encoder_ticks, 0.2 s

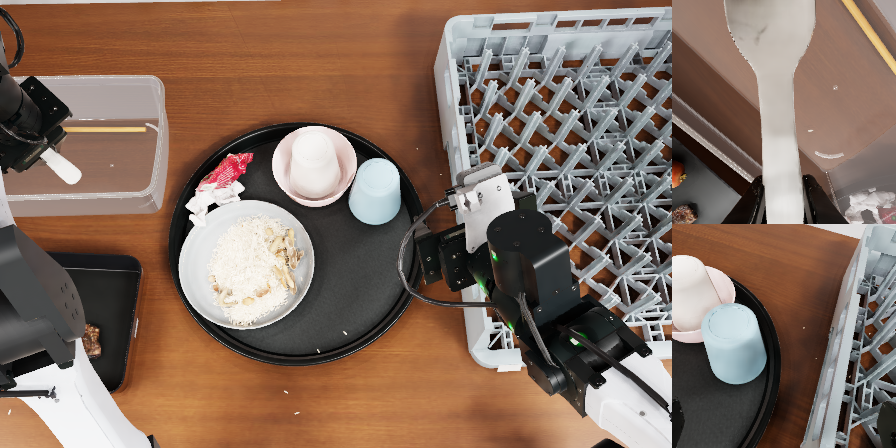R joints 29 62 35 -7 10 1, 315 -106 172, 80 25 -55, 34 -94 7, 94. L joints 19 122 118 -80 -1 -28, 409 396 159, 9 5 -99, 73 -68 3, 18. Camera 24 43 888, 36 -1 -93, -2 -100 0
2377,2756,2444,1974,2157,2064,94,2261,3434,3391,1136,2033,1724,18

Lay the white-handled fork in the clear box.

2399,2842,2549,1908,2144,2070,94,2298,3500,3469,1139,2043,1752,12
